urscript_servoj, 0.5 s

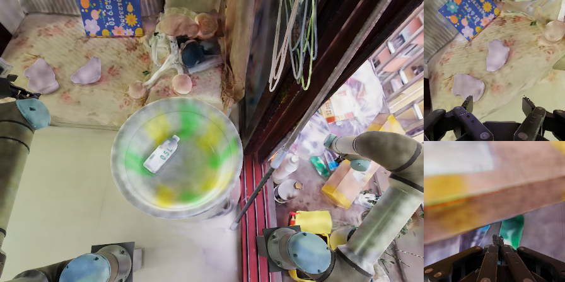R joints -129 -152 -92 -26 90 -68, 423 -857 143, 0 0 -100, -49 87 0, 2. L joints 100 -90 104 -140 -97 -128, 589 549 727, 59 -2 -81, -56 -73 -39, 83. Camera 81 4 1362, 39 -9 -92, -9 -99 5
servoj([-2.2536, -2.6568, -1.5982, -0.4604, 1.5730, -1.1790]) # right
rq_move(248) # right
servoj([1.7479, -1.5647, 1.8161, -2.4483, -1.6930, -2.2338]) # left
rq_move(14) # left

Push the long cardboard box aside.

servoj([-2.3063, -2.7284, -1.5592, -0.4161, 1.5686, -1.2315]) # right
rq_move(250) # right
rq_move(13) # left
